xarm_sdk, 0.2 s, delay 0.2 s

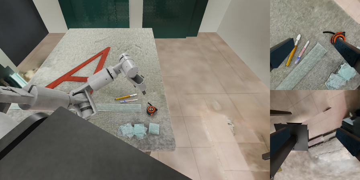R 417 -413 257, 3 3 -100, 1 -100 -3, 94. L 576 274 162, 33 -12 -94, -36 -93 -1, 82. Base. Head 29 48. Camera 51 28 814, 58 31 -75, 47 -88 0
right.set_servo_cartesian([416.6, -413.5, 256.8, -178.5, -1.9, 0.8])
right.set_gripper_position(850)
left.set_servo_cartesian([576.2, 273.9, 162.2, -179.6, -20.5, -21.4])
left.set_gripper_position(740)
base.move(0.0, 0.0, 0.0)
head.move(28.5, 48.4)

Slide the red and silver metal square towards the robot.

right.set_servo_cartesian([416.6, -413.5, 256.9, -178.5, -1.9, 0.7])
left.set_servo_cartesian([574.4, 310.6, 149.2, -181.7, -18.4, -12.8])
left.set_gripper_position(741)
base.move(0.0, 0.0, -0.1)
